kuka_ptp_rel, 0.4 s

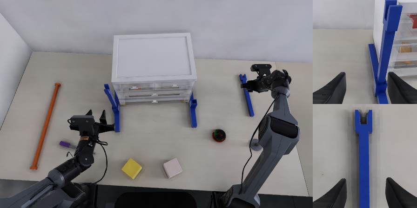R joints -27 133 -108 11 50 -30, 516 -452 71, 36 1 -93, 7 -100 2, 44. L joints -37 64 -15 -65 -35 46, 293 244 193, 92 3 -39, 3 -100 0, 47. Camera 10 -6 937, 41 2 -91, 5 -100 0

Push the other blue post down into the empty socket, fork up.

R: PTP_REL {A1 -0.04, A2 -0.06, A3 0.07, A4 0.04, A5 0.05, A6 -0.07}
R: GRIP(44.5)
L: PTP_REL {A1 -0.09, A2 -0.03, A3 0.03, A4 -0.10, A5 -0.06, A6 0.05}
L: GRIP(47.8)
